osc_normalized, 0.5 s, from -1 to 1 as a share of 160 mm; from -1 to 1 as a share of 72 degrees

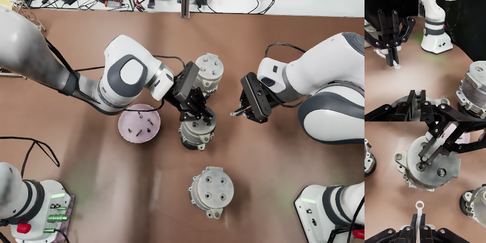R 280 -179 230, 2 37 -93, 93 33 15, 7. L 257 -68 232, -36 -77 -53, -93 37 10, 13. Camera -2 20 838, 37 -1 -93, 2 -100 2

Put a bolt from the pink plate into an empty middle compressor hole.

[0.000, 0.000, 0.000, 0.000, 0.000, 0.000, 1.00, -0.009, 0.002, -0.039, 0.000, 0.000, 0.000, 1.00]
